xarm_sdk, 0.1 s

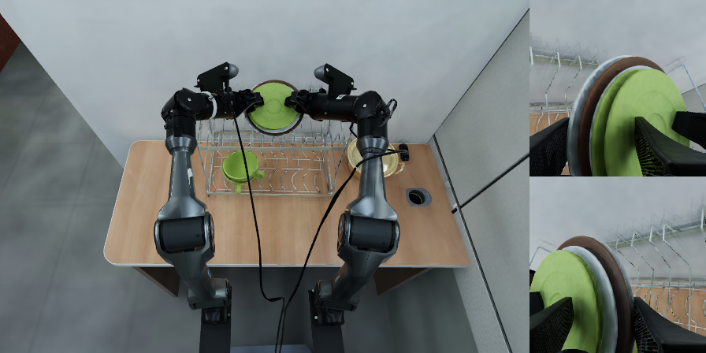R 433 -54 333, 57 62 -53, 22 -74 -63, 50. L 432 61 334, 58 -62 -53, -24 -75 61, 51. Camera -141 29 936, 51 -1 -86, 1 -100 1
right.set_servo_cartesian([432.8, -54.4, 333.4, -130.0, -34.2, -17.4])
right.set_gripper_position(427)
left.set_servo_cartesian([431.8, 61.0, 333.9, 131.0, -35.7, 16.0])
left.set_gripper_position(433)

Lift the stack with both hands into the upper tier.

right.set_servo_cartesian([456.0, -57.0, 329.6, -130.2, -36.8, -18.3])
right.set_gripper_position(314)
left.set_servo_cartesian([454.2, 63.7, 327.1, 130.0, -36.4, 18.2])
left.set_gripper_position(316)
